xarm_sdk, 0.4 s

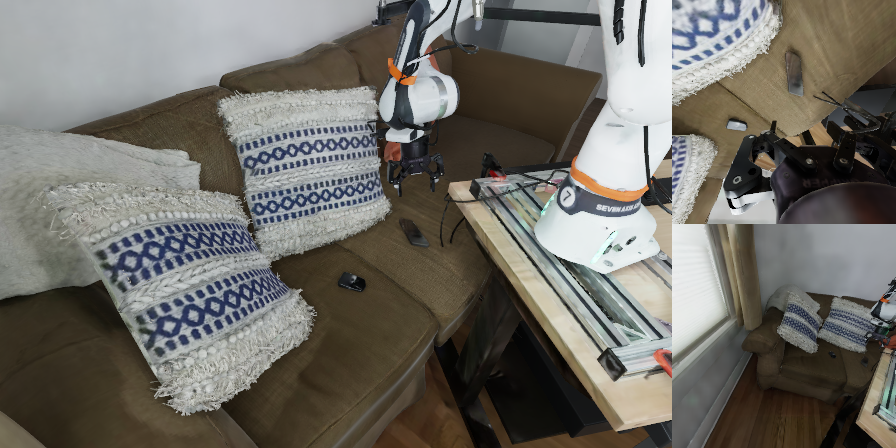R 188 -341 200, -9 24 -97, -99 7 11, 88. Camera 557 460 844, -13 -74 -66, -98 17 0
arm.set_servo_cartesian([188.2, -340.6, 199.7, 173.7, 13.4, -95.8])
arm.set_gripper_position(843)

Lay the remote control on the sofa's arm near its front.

arm.set_servo_cartesian([169.2, -399.1, 121.0, 179.8, 16.2, -82.6])
arm.set_gripper_position(850)
